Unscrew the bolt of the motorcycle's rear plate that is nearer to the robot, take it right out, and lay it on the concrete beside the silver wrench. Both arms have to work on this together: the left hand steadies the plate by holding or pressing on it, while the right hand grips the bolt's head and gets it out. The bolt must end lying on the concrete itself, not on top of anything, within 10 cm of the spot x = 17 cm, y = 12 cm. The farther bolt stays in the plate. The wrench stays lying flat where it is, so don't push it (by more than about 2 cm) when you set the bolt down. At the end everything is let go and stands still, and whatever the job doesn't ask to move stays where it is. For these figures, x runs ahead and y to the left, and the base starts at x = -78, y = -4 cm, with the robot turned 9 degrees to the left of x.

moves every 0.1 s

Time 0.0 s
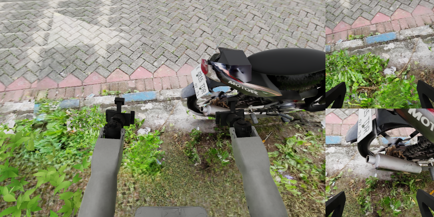C558 R586686360505563578599488504090e581653209 L450684359495561579599512498089e456653207 E500558

Re500500500 B500500501 E501501
R498500498500498498500e501500498 L502498501
R497498498500496496500e502500497 L502498501
R497497497501495494500e503500495 L502498501
R495495496502493493500e504500494 L501498501
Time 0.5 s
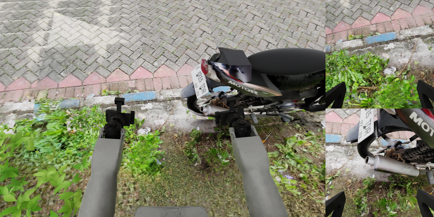C558 R585685361504561579598482509090e582653209 L450684359495561579599512498089e456653207 E500558

R495495495502491491500e505499492
R495496493501490489500e507499491
R493496492500488487500e507499491
R492495490500487486500e508499490
R492496488500486485500e508499488
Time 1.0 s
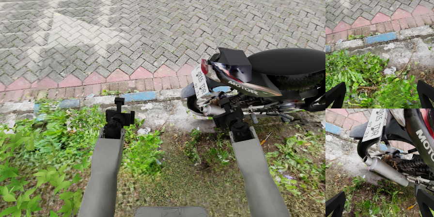C558 R581682358501559580588461527090e584653205 L450684359495561579599512498089e456653207 E500558

R492498486499485483500e509498487
R492500484498485482500e509498487
R492501482496485481500e510498487
R494502479495485480500e510497486
R497503478495485479500e511497486
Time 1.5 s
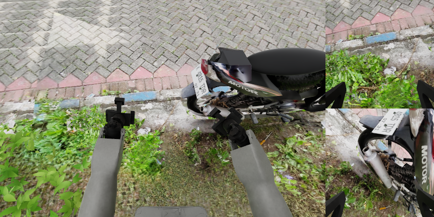C558 R578681351500563578563440549090e588652200 L450684359495561579599512498089e456653207 E500558

R500504476494486479500e511497485
R503506474492487478500e511496485
R506504473491488477500e510496486
R509503473491489477500e510496486
R512502472491491478500e510496486
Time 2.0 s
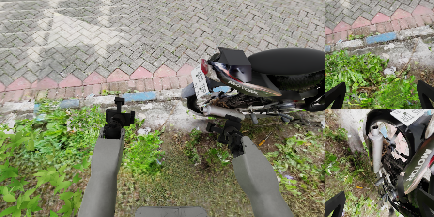C558 R581683337513572568520431569090e593650194 L450684359495561579599512498089e456653207 E500558

R515501472491493478500e511495486
R517498473491494478500e510495487
R519495474491495478500e510496488
R520492475492497479500e509496488
R519491476493498480500e509495489
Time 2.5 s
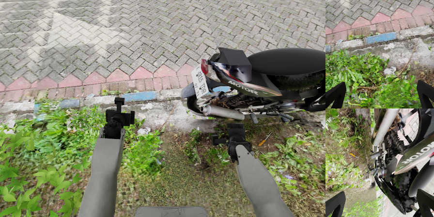C558 R591681325537572559488441580090e597649188 L450684359495561579599512498089e456653207 E500558

R519489477493499481500e508496489
R518488479494500483500e508496491
R516487482495501485500e507496492
R514488483496501487500e506496492
R511489486497501489500e505497493
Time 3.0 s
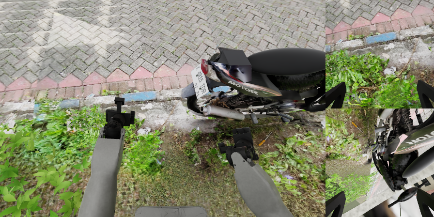C558 R599674316557564551475454585090e600647185 L450684359495561579599512498089e456653207 E500558

R509491488498501491500e505497494
R506493491498500493500e504498495
R503496494499500496500e502498497
R501499497e501499498
R500501498
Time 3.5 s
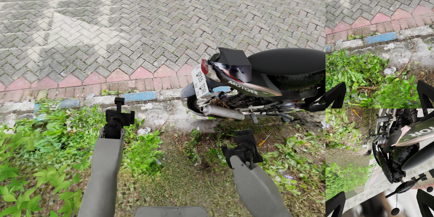C558 R602672313562560550472457586090e601647183 L450684359495561579599512498089e456654207 E500558

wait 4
R500507499e500507500 L500507500e500507500
R500514500e500514500 L500514500e500514500
R500520500e500520501 L500521500e500520500
R500523500e500522501 L500523500e500522500
R500523500e500523501 L500524500e500523500
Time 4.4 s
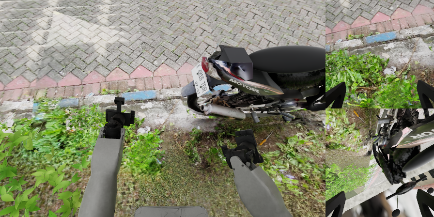C558 R602671313562560550472457586090e601646183 L450683359495560580599512498089e456653207 E500558

R500523500e500523501 L500524500e500523500
R500524500e500523501 L500524500e500523500
R500524500e500523501 L500523500e500523500
R499523500e500523501 L500523500e500523500
R499524500e500523501 L500523500e500523500
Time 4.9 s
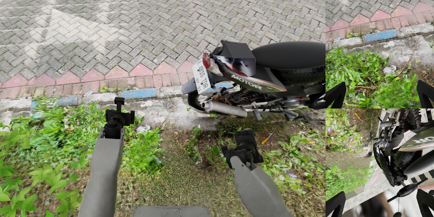C558 R602671313562560550472457586090e601646183 L450683359495561579599512498089e456653207 E500558

R500524500e500523501 L500523500e500523500
R500523500e499523501 L500523500e500523500
R500523500e499523501 L500523500e500523500
R500523500e500523501 L500523500e500523500
R500524500e500523501 L500523500e500523500
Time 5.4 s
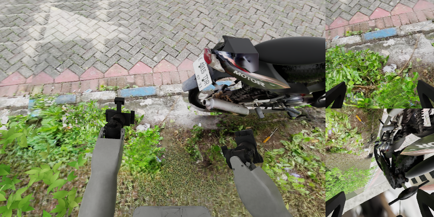C558 R601671313562560550472457586090e601646183 L450683359495561579599512498089e456653207 E500558

R500524500e499523501 L500523500e500523500
R500523500e499523501 L500523500e500523500
R500523500e499523501 L500523500e500523500
R500523500e499523501 L500523500e500523500
R500524500e500523501 L500523500e500523500
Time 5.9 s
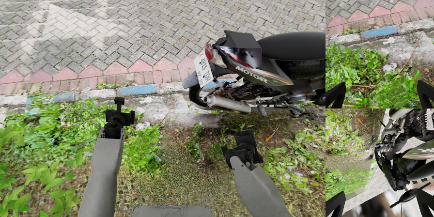C558 R601671313562560550472457586090e601646183 L450683359495561579599512498089e456653207 E500558

R499524500e499523501 L500523500e500523500
R500523500e499523501 L500523500e500523500
R500517500e500517501 L500517500e500517500
R500512500e500511501 L500511500e500511500
R500507500e499507501 L500505500e500507500
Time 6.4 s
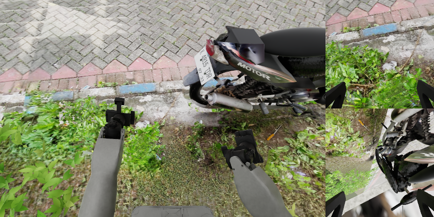C558 R601672313562560550472458586090e601646183 L450684359495561579599512498089e456653207 E500558

R500505500e500506501 L501503500e500506500
R499505500e500507501 L500504500e500506500
R499506500e499507501 L500505500e500506500
R500505500e499506501 L500504500e500505500
R500504500e500506501 L500504500e500505500
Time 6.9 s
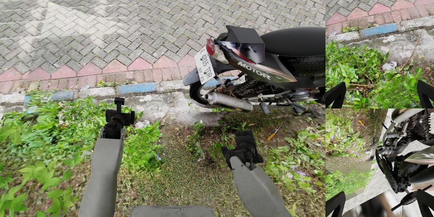C558 R602672313562560550472458586090e601646183 L450684359495561579599512498089e456653207 E500558

R500504500e500507501 L500504500e500506500
R499505500e500507501 L500505500e500506500
R500505500e499506501 L501505500e500505500
R500505500e500506501 L500504500e500506500
R500505500e500507501 L500504500e500506500
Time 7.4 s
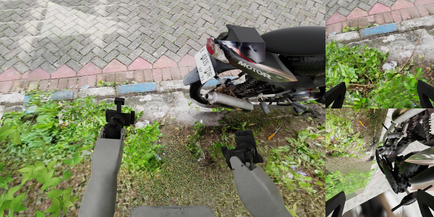C558 R601672313562560550472458586090e601646183 L450684359495561579599512498089e456653207 E500558

R499505500e499507501 L500505500e500506500
R499505500e499505501 L500504500e500505500
R500505500e500506501 L500504500e500505500
R500504500e500506501 L500504500e500506500
R500504500e500505501 L500503500e500505500
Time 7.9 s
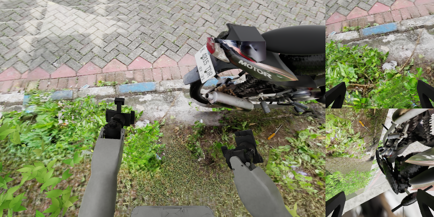C558 R601672313562560550472458586090e601646183 L450684359495561579599512498089e455653207 E500558

R499503500e499504501 Le500503500
R500502500e499503501 Le500502500
Re500503501 Le500502500
Re500502501 Le500502500
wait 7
L500502500
L501502500
hold
hold
hold
hold
B504502500
B509505499
B513507498
B516509498
B517510498
B518510498
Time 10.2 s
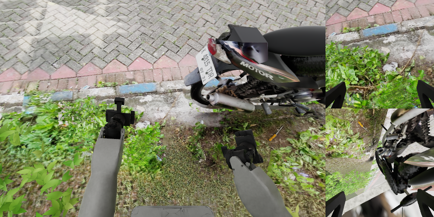C558 R601672312562560550472458586090e601646183 L450684359495560579599512498089e456653207 E500558

B518511497
B518511497
B518511497
B518511497
B518510497
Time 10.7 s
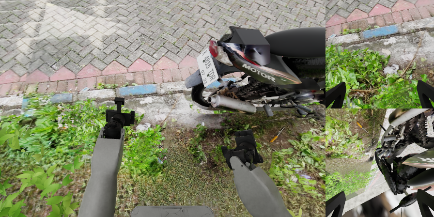C558 R601672312562560550472458586090e601646183 L450684359495560579599512498089e456653207 E500558

B518510497
B518510497
B518510497
B518511497
B518511498
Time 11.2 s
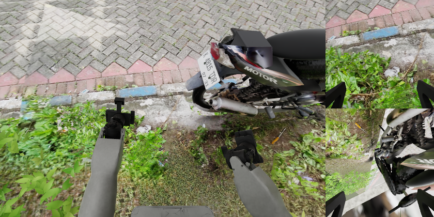C558 R601672312562560550472458586090e601646183 L450684359495560579599512498089e456653207 E500558

B518511498
B518511498
B518510497
B518510497
B518510497
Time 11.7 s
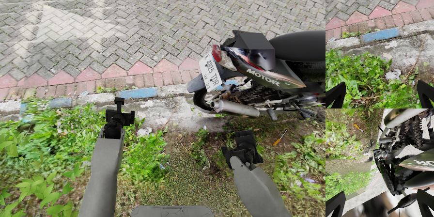C558 R601672312562560550472458586090e601646183 L450684359495560579599512498089e456653207 E500558

B518511497
B518511497
B518511497
B518511497
B518510498
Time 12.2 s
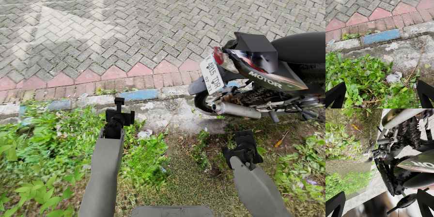C558 R601672312562560550472458586090e601646183 L450684359495560579599512498089e456653207 E500558

B517510498
B517510497
B517511497
B518511497
B518511497
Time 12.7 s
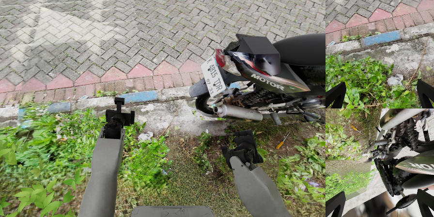C558 R601672312562560550472458586090e601646183 L450684359495560579599512498089e456653207 E500558

B518511497
B518510497
B518510498
B518510498
B518511497
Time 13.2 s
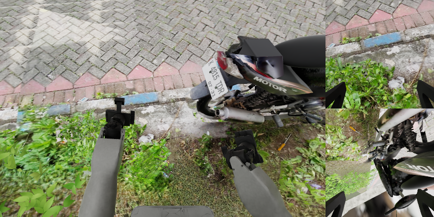C558 R601672312562560550472458586090e601646183 L450684359495560579599512498089e456653207 E500558

B518511497
B518511497
B518511497
B518510497
B518510497
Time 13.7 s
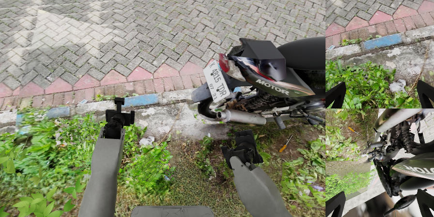C558 R601672312562560550472458586090e601646183 L450684359495560579599512498089e456653207 E500558

B518510498
B518511498
B518511498
B518511497
B518511497
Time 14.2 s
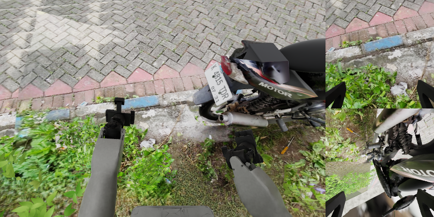C558 R601672312562560550472458586090e601646183 L450684359495560579599512498089e456653207 E500558

B518511497
B517510497
B517510497
B517510497
B518511498
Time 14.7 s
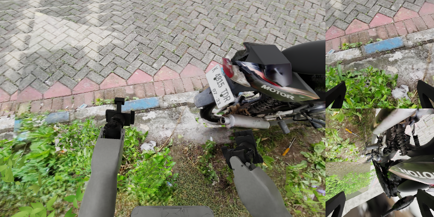C558 R601672312562560550472458586090e601646183 L450684359495560579599512498089e456653207 E500558

B518511498
B518511497
B518511497
B518511497
B518510498
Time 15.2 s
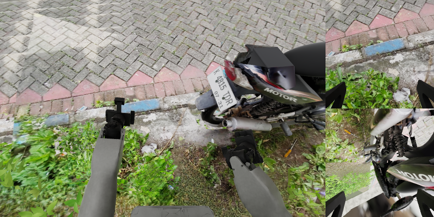C558 R601672312562560550472458586090e601646183 L450684359495560579599512498089e456653207 E500558

B518510498
B518510497
B518511497
B518511497
B518511497
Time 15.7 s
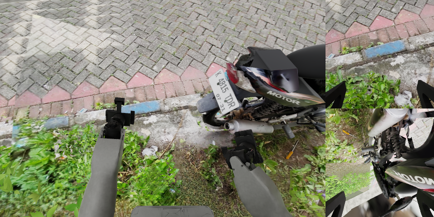C558 R601672312562560550472458586090e601646183 L450684359495560579599512498089e456653207 E500558

B518511497
B518511498
B518511498
B518510497
B517510497
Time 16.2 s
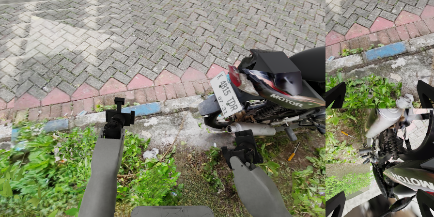C558 R601672312562560550472458586090e601646183 L450684359495560579599512498089e456653207 E500558

B517510497
B517511497
B518511497
B518511497
B518511497
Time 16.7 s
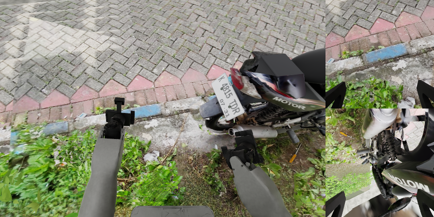C558 R601672312562560550472458586090e601646183 L450684359495560579599512498089e456653207 E500558

B518511497
B518510498
B518510498
B518510498
B518511497
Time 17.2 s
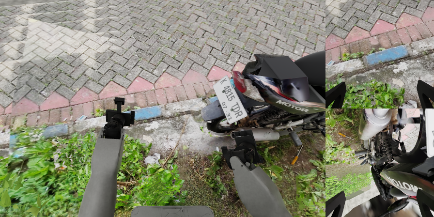C558 R601672312562560550472458586090e601646183 L450684359495560579599512498089e456653207 E500558

B518511497
B518511497
B518511497
B518511497
B517511497
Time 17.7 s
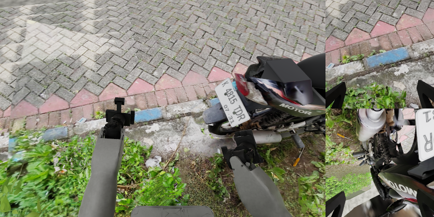C558 R601672312562560550472458586090e601646183 L450684359495560579599512498089e456653207 E500558

B517511497
B517510497
B518510498
B518510498
B518511498
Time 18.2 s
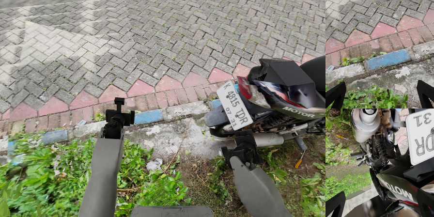C558 R601672312562560550472458586090e601646183 L450684359495560579599512498089e456653207 E500558

B518511497
B518511497
B518511497
B518511497
B518511497
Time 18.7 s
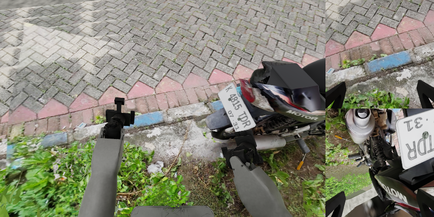C558 R601672312562560550472458586090e601646183 L450684359495560579599512498089e456653207 E500558

B518510497
B518510497
B517510498
B517511498
B517511498
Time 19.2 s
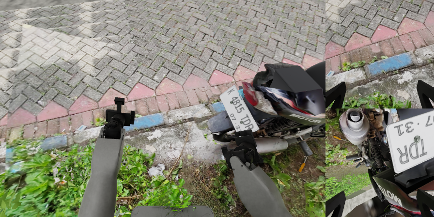C558 R601672312562560550472458586090e601646183 L450684359495560579599512498089e456653207 E500558

B518511497
B518511497
B518511497
B518511497
B518511497
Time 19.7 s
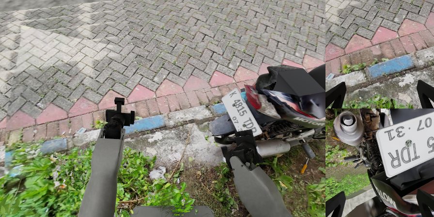C558 R601672312562560550472458586090e601646183 L450684359495560579599512498089e456653207 E500558

B518510497
B518510497
B518510498
B517511498
B517511498
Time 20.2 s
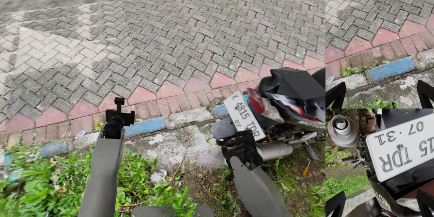C558 R601672312562560550472458586090e601646183 L450684359495560579599512498089e456653207 E500558

B517511497
B518511497
B518511497
B518511497
B518511497
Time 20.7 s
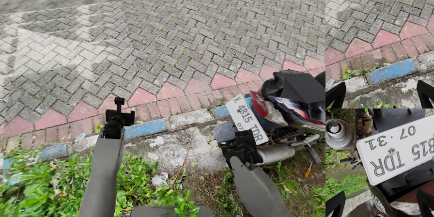C558 R601672312562560550472458586090e601646183 L450684359495560579599512498089e456653207 E500558

B518511497
B518510498
B518510498
B518510497
B517511497
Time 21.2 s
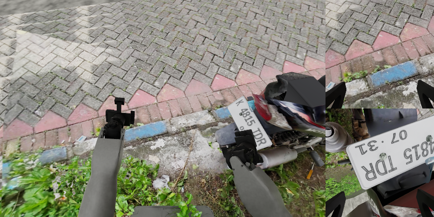C558 R601672312562560550472458586090e601646183 L450684359495560579599512498089e456653207 E500558

B517511497
B517511497
B518511497
B518511498
B518511498
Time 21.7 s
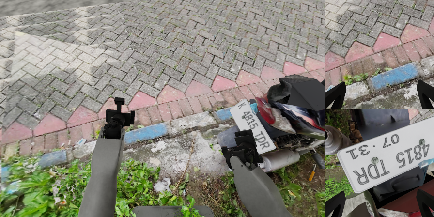C558 R601672312562560550472458586090e601646183 L450684359495560579599512498089e456653207 E500558

B518511497
B518511497
B518511497
B518511497
B518510497
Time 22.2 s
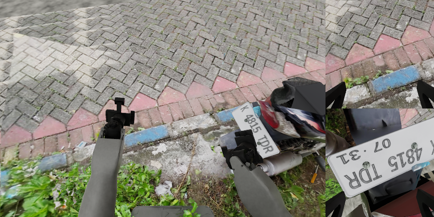C558 R601672312562560550472458586090e601646183 L450684359495560579599512498089e456653206 E500558

B517510498
B517510498
B513508498
B509506499
B505504499
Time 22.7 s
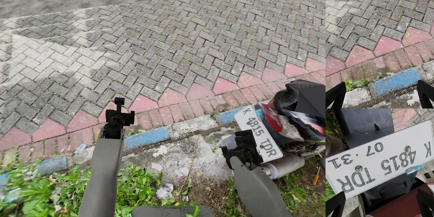C558 R601672312562560550472458586090e601646183 L450684359495560579599512498089e456653206 E500558

hold
hold
hold
hold
R500502500500500500460 L508500499500502500460
R501502500500501500460 L517500498500505500460
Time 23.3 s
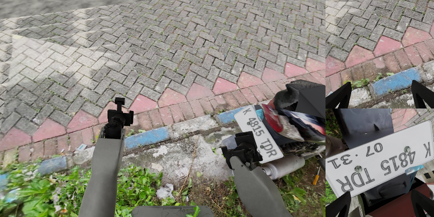C558 R602672312562560550472458586066e601646183 L452683359496560580599511497065e455653207 E500558

R502503500500502500460 L535498496499510499460
R503504499500503500470e506501505 L544497495499513499460
R504505499500504500486e506501506 L556494494499517500462
R505505500500504499500 L564494493500519500478
R507505501500505500500 L568492494500520499500
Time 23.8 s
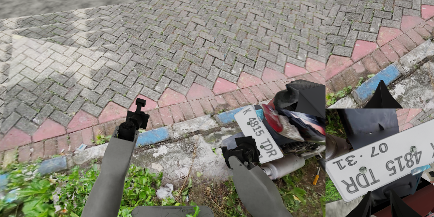C558 R603674311565560546477459588024e602646184 L480682355520562576595508469000e452653207 E500558

R508506500500506500500 L566490496500520499500
R508507500500507500500 L566489497500520500500
R506508499500508500500 L565489498500520500500
R507509499500508501500 L566490498500519499500
R507508500500508501500 L566492497500519499500
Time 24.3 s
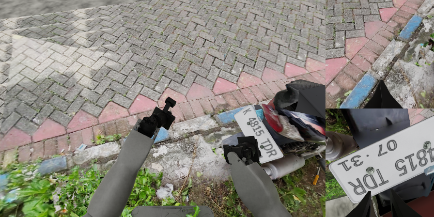C558 R607677311570561537488459590024e598648186 L516677352547562563578506437000e449652218 E500558

R508508499500508500500 L567492497500519500500
R508508500501508500500 L568492498500520500500
R508509499500507500500 L567491501500519499500
R508509499500507500500 L567491503501518499500
R508509500500507500500 L571493501501518498500
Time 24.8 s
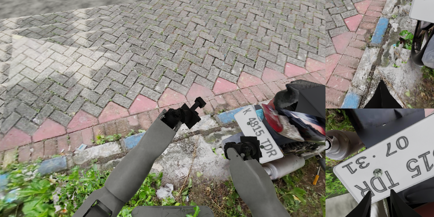C558 R612680310575560528499459591024e594649189 L550675349566562543552504415000e454649235 E500558

R508509500500507500500 L573495499500518498500
R508509501500506500500 L572500502500516499500
R509509501500505500500 L572501504500515499500
R509509502500503501500 L566508507500512499500
R509508502e495503502 L560513508500508499500
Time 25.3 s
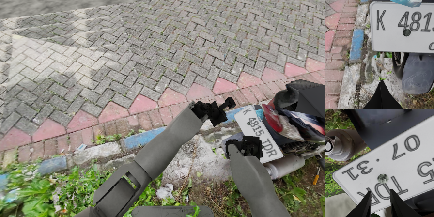C558 R616684310577560522506459591024e592650192 L583678350576561524528502404000e472643253 E500558

R507507502e495503501 L546520509500504500500
R504507501 L537522508
R502507501 L529520507
R502505501 L524518505
R501503501 L517511505e510491513
